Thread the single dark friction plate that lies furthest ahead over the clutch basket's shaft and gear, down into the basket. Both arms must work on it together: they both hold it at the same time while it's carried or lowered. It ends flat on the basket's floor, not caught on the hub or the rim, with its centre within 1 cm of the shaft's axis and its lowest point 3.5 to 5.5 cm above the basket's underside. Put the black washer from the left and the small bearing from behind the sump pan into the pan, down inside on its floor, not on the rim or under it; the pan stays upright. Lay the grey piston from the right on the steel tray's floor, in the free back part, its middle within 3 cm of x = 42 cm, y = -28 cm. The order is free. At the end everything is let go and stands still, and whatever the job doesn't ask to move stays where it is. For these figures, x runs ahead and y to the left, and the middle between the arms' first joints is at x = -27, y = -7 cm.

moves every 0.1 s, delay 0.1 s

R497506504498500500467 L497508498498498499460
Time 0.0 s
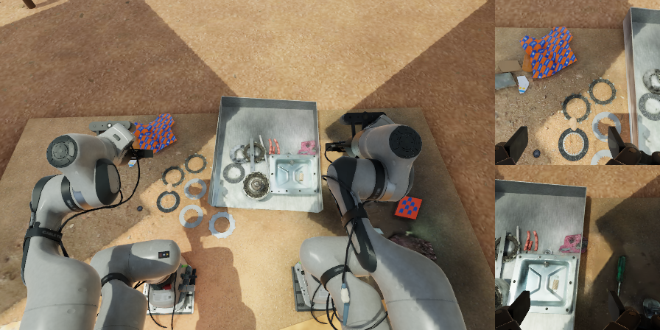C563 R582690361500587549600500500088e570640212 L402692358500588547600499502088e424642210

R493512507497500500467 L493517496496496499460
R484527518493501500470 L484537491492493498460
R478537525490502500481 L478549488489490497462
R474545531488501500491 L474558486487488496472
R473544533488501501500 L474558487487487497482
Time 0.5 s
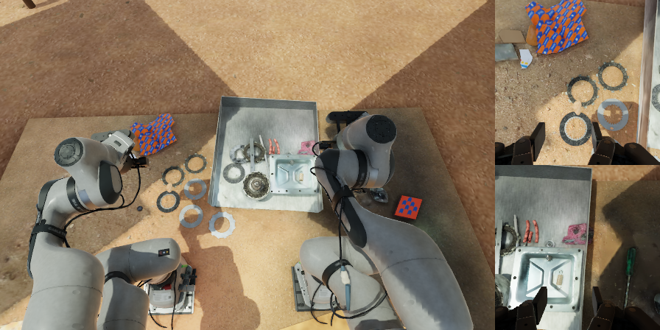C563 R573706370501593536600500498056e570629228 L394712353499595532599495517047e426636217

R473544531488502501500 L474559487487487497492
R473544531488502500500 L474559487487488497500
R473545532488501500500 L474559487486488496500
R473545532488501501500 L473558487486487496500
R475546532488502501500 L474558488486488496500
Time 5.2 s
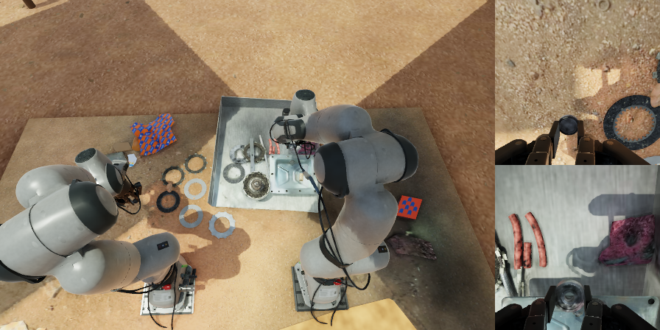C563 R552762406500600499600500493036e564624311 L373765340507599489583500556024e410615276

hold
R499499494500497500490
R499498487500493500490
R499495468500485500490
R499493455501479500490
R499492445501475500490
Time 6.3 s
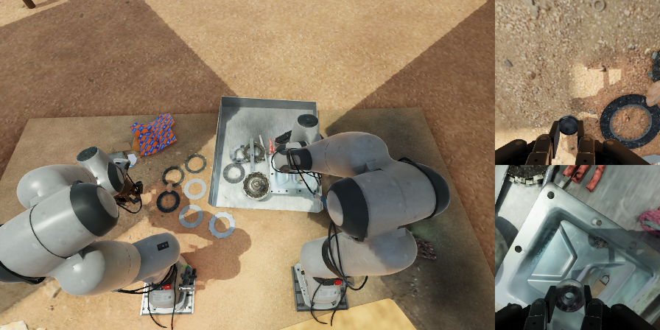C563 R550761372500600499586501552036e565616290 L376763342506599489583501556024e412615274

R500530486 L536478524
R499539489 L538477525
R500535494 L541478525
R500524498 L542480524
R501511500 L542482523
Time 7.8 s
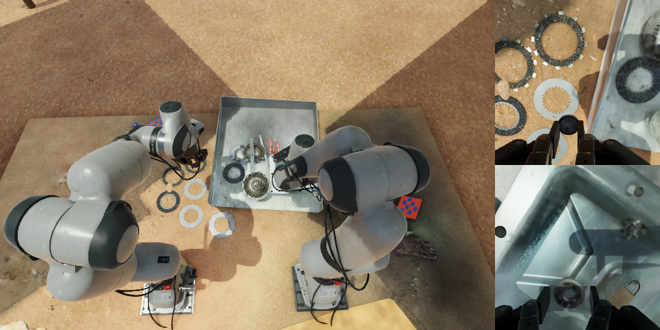C563 R550776368500600500585500553049e564618296 L448741373502600493600498508024e421615277

R507446497 L549498514502517500490
R516439495 L549498515502518500490
R525443494 L549498515502517500490
R545464492500500500540 L549498514501517500490
R557479490500500500540 L550498513501518500490
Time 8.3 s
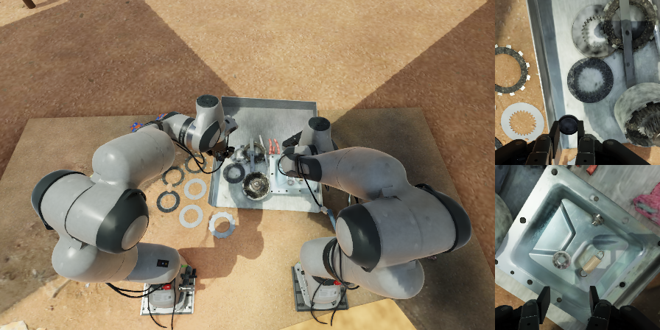C563 R561748366500600500585500553052e568614272 L474740379500600497597499475024e426617288

R565495488500500500537 L549501512502518500490
R564498489499500500527 L550504511502518500490
R563498489499500500517 L550508508502516499490
R564498489500499499507 L551509507501514499490
R563502490 L550513504501507500490
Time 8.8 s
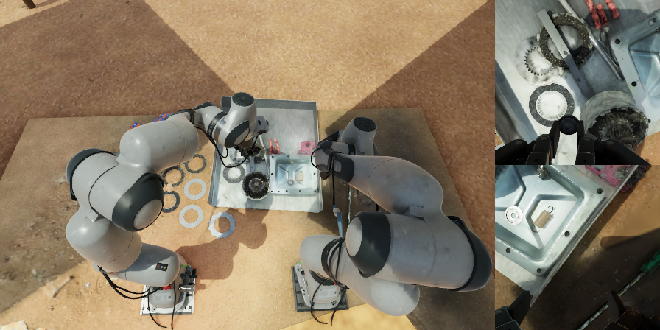C563 R599746360500600500585500553089e572614267 L504743383500600500584500446024e433624302

R563506490 L550515502
R563513491499496500500 L548519500
R563517492499491500500 L547520498
R559524492500488500500 L546523497
R557528493500487500500 L545524496
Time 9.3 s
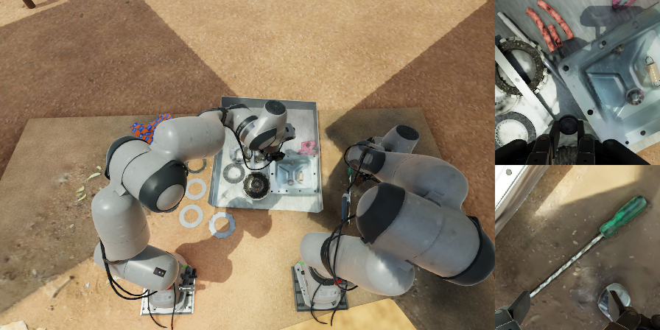C563 R628753355500600500578500562089e578615276 L527752382500600500584500446024e443633313

R553530493500488501500 L541522496
R551528495500489500500 L536519497
R536520497500492500500 L523511499
R522513498500495500500 L514507500
R507503501501497501500 L505502501
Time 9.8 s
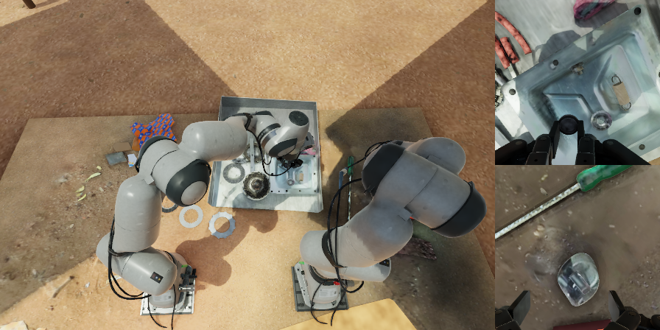C563 R651766351500600499566500575089e585619295 L543761379499600500584501446024e452642319

R502500500 L502501501
hold
hold
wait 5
R501506500500496500500 L500507500
R503512501500492500500 L500514500
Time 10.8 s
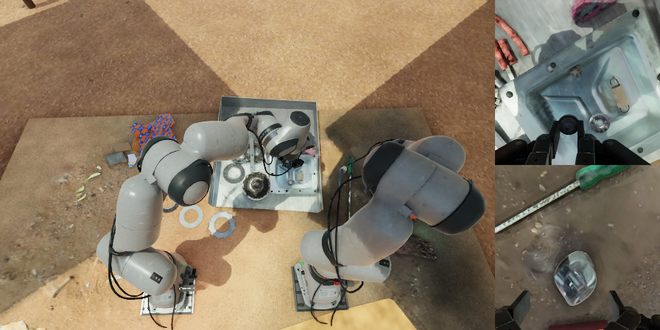C563 R651766351500600500564500577089e586620297 L543761379499600500584501446024e454644320

R505521501500488500500 L500529500
R507525502500485499500 L500537500
R505525502500491500500 L500531500
R503524502 L501519501
R502522502 L500508502
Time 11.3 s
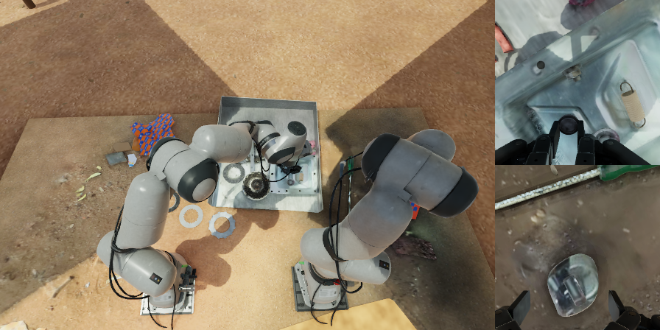C563 R652778351499600499550501586089e590624306 L543776379500600500584500446024e456649323

R501521502 L500509501
R501517502 L500507500
R501513502 L500502500
R502506501 L500497501500500500514
R501502501 L499498500500500500514
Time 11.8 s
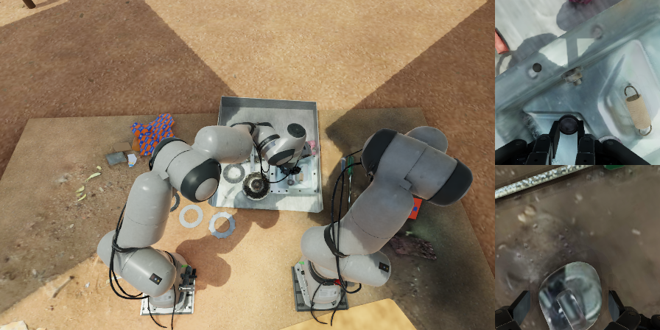C563 R652785351500600499550501586089e593628312 L543778380500600500584500446024e457651324

R501500501501500499460 L499500499499500500514
R500500501501500500460 L499500499500500500507
R500501500500500500460 L499491500
R501500500500500500460 L500482501
R501500501500500500460 L499460502
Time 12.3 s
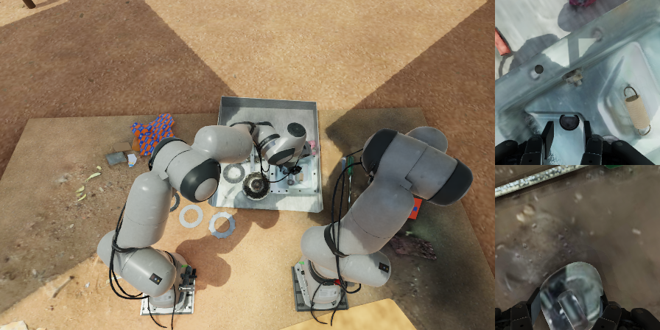C563 R652785351500600500550500586065e593628312 L543775380500600501584501446038e456648322

R501500501500500500460 L498445503
R501494501500500500460 L491436505
R501487501 L486438505
R501469500 L468454507498497500494
R500456499 L452466508498494500494
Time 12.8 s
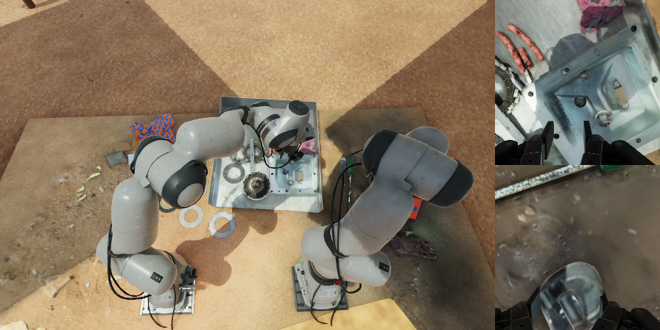C563 R653780352500600500550500586065e591626307 L538745384499600501585501447036e448637315

R499450499 L437486508499493500500
R499453499 L436497506500494499500
R501469499 L437505504500494499500
R501480499 L437505505500493499500
R501494499 L436503506500493500500
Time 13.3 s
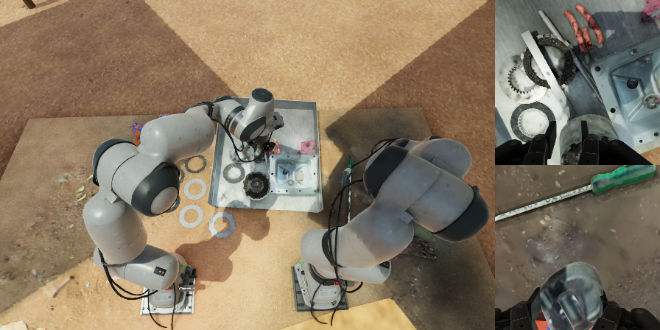C563 R652760351500600500550500586065e585618292 L504743390499600500591501459031e435626306

R501498501 L437503506500494500500
L437503506500494499500
L437503507500493499500
L436503506500493499500
L437504506500494500500
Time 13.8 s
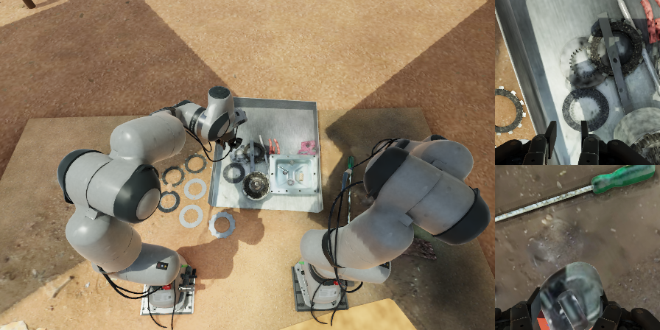C563 R652760351500600500550500586065e585618291 L466744395499600500596501472031e425621300

L438509506500494500500
L439514506500493500500
L448520504500495499500
L456525503500497499500
L466530502
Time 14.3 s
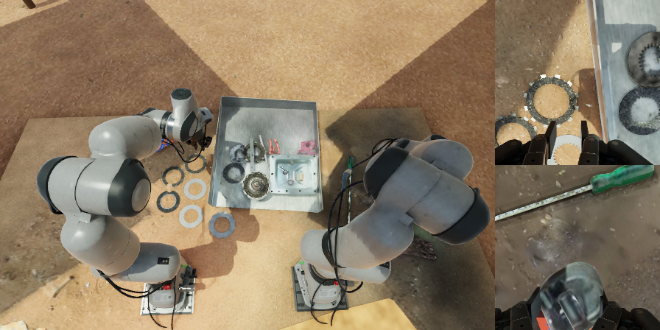C563 R653760352500600500550500586065e585618291 L438754398500600500598500481031e420621302

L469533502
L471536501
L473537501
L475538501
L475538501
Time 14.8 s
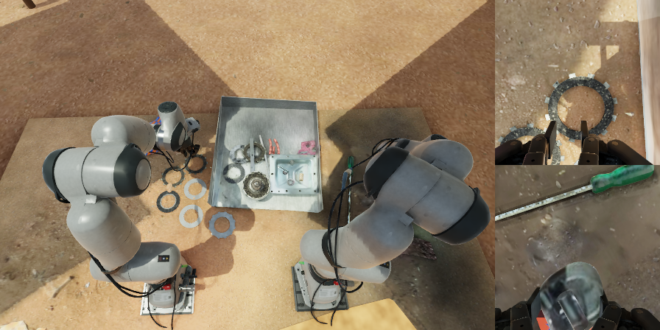C563 R653760352500600500550500586065e585618291 L424771399500600500598500482031e417626311

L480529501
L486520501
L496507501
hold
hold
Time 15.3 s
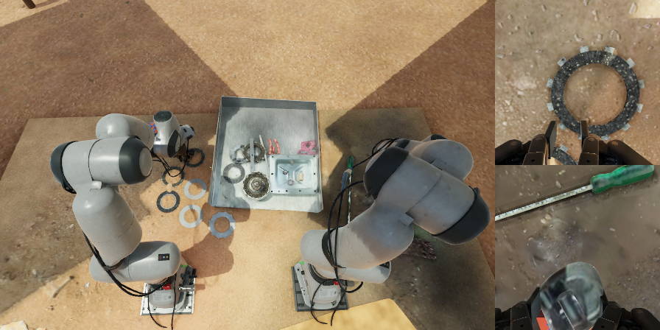C563 R653760352500600500550500586065e585618291 L418780399500600500598500481031e414630318

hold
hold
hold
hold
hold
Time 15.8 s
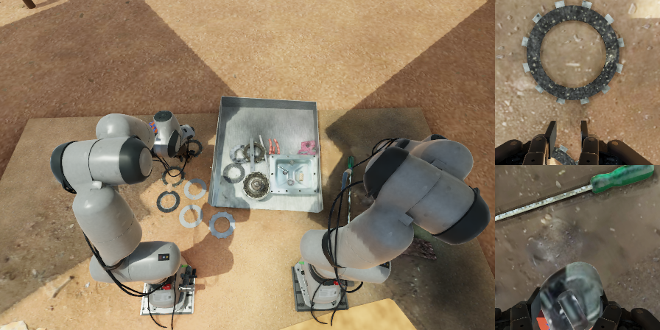C563 R653760352500600500550500586065e585618291 L418780399500600500598500481031e414631318

hold
R494497505 L497500507
R487495510 L495500515
R472489523 L492501527
R462484531 L491502533
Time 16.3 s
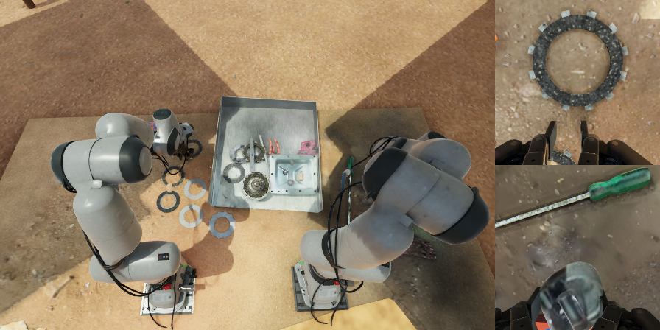C563 R647758356500600500550500586065e583617291 L417780405500600500598500482031e414632321

R454482537 L490502535
R454482537 L489501534
R454484538 L492501527
R454485539 L494501522
R453488540500502500490 L497508511
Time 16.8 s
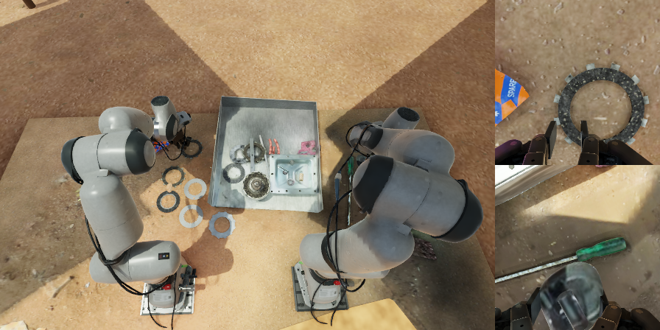C563 R620748380500600500551500586065e577617291 L412780421500600500598500482031e412639328

R454490540500504500490 L499513504
R453494541500508500490 L500514499
R453495541499512500490 L500508501
R453498541499514500490 L499503501
R453500541500514500490 L499503501
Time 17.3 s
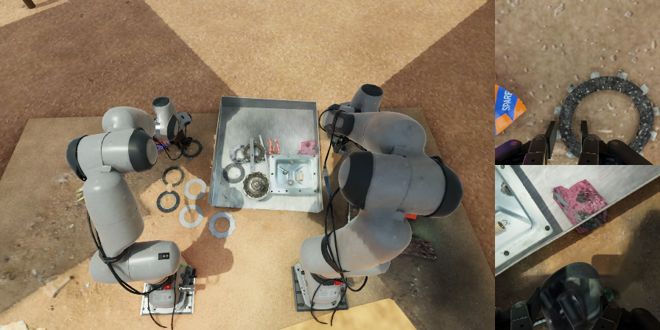C563 R597745399500600500564500577065e573619299 L412784421500600500598500482031e412642331

R454502541500514500490 L500503501
R453502541500514500490 L500503502
R453501542499513500490 L500502502
R452501542500513500490 L500502502
R453503541500514500490 L500502501500501500469
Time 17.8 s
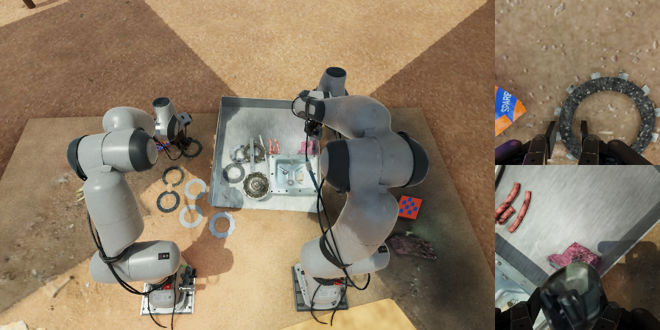C563 R572747421500600500582500558065e566626315 L412785421500600500598500482031e412642331

R453505542500514500490 L500502501500501500469
R456516539499510500490 L500502501500501500472
R459526538499506500490 L500502500500500500480
R466536532500503500490 L500502500500500500480
R470539529 L500502500500500500480
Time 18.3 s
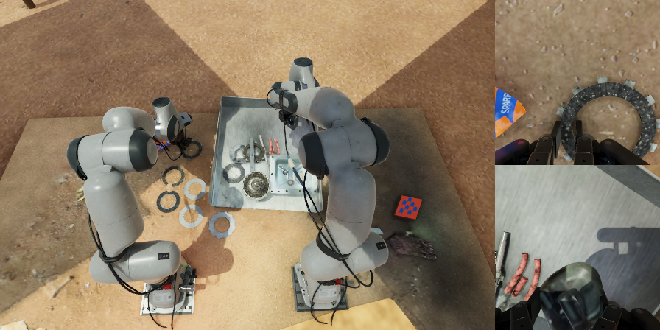C563 R549758441501600499590500544065e558640331 L412785421500600500598500481020e412642331

R480527520 L500494500
R487516513 L500485500
R496503505 L500467500
L501456499
L501453498
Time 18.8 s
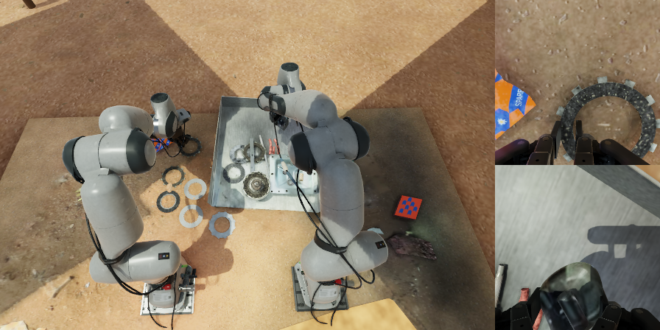C563 R543766447501600500590499544065e555650338 L412773422499600500598501481020e412638326

L501456498
L501469499
L501478500
L502493500
hold
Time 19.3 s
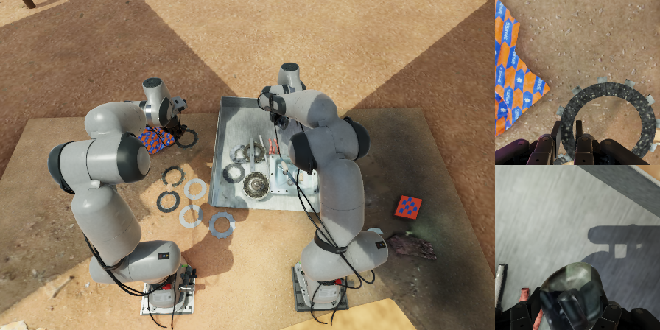C563 R543766447500600500590500544065e555649338 L412758421499600500598501481020e413631318

hold
hold
hold
hold
hold
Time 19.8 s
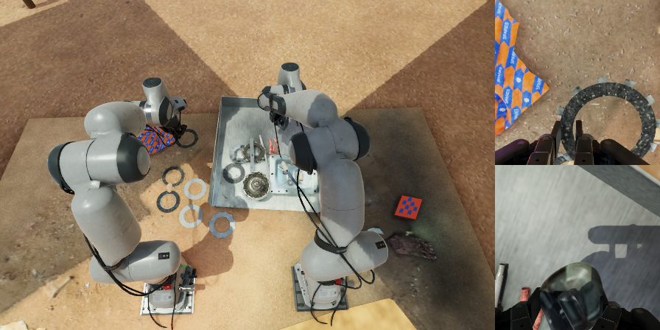C563 R543766447500600500590500544065e555650339 L412758421500600500598500481020e413630318

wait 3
R500507500 L502497498
R500514500 L505495496
R500529501 L511489489
R500538502 L516484482
R500532502 L521481478
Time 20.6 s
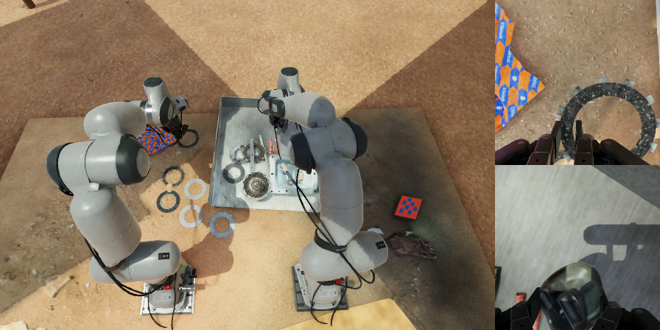C563 R543776446501600500590500544065e555653340 L416755418500600500598500481020e414628314

R500520502 L522482477
R499509502 L522485476
R499509501 L522486476
R500508502 L523486476503498500490
R500503502 L524487476506497499490
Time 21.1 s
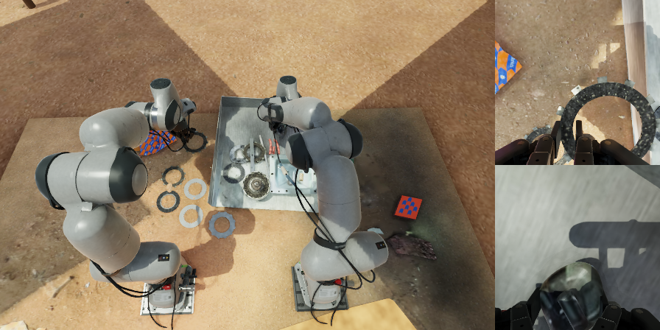C563 R543784446500600500590500544065e555657343 L428746407500600501598500481020e417621301

R500499501499500500524 L524491474509497498490
R500500500499500500524 L524493474509497498490
R500500501500500500524 L525495475509496499490
R500502500500500500517 L526495475508496499490
R500494499500500500507 L525496475508497498490
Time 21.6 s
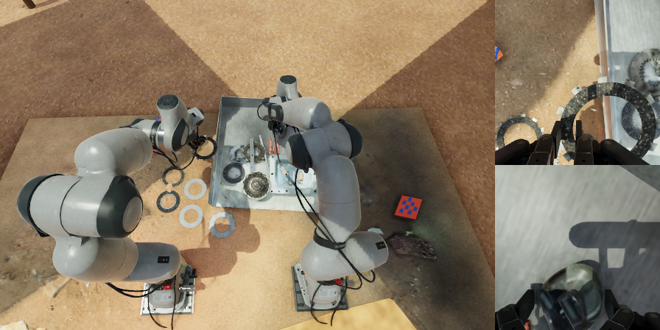C563 R543783447500600500590500544089e555656343 L442742394503599517599499487020e420616284

R500485499 L524496475508497498490
R500463498 L524496475508496498490
R500449497 L525496475508496498490
R496448492 L525496475509497498490
R493457486498500500500 L525497475509497498490
